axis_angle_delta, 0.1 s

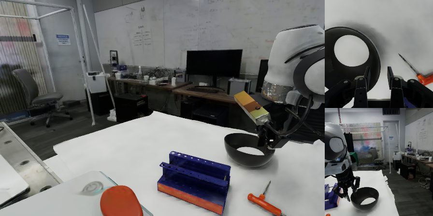R 467 -35 102, 9 -9 -99, -76 64 -13, 34. Camera 317 522 407, 71 -63 -32, -67 -74 -3

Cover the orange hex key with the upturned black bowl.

position: 0.5 0.0 -2.5; rotation: 0.80 -0.57 0.21 0.8; gripper: 3.4
